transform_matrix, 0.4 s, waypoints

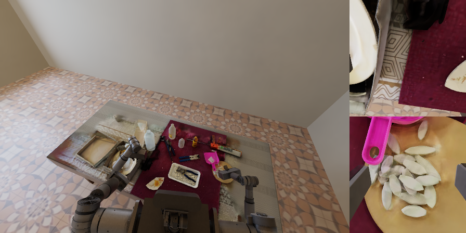R 477 -394 96, 58 13 -81, 31 -95 7, 60. L 451 329 171, 0 0 -100, -8 -100 0, 80. Camera -78 13 1263, 70 4 -71, 9 -100 3
right matrix: 0.755 0.308 0.579 0.477 0.290 -0.949 0.127 -0.394 0.588 0.071 -0.806 0.096; gripper: 0.060
left matrix: 0.997 -0.078 -0.004 0.451 -0.078 -0.997 0.000 0.329 -0.004 0.001 -1.000 0.171; gripper: 0.080

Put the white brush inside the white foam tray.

right matrix: 0.822 0.531 0.208 0.582 0.519 -0.847 0.111 -0.364 0.235 0.017 -0.972 0.097; gripper: 0.059
left matrix: 0.996 -0.086 -0.002 0.451 -0.086 -0.996 -0.004 0.327 -0.002 0.004 -1.000 0.171
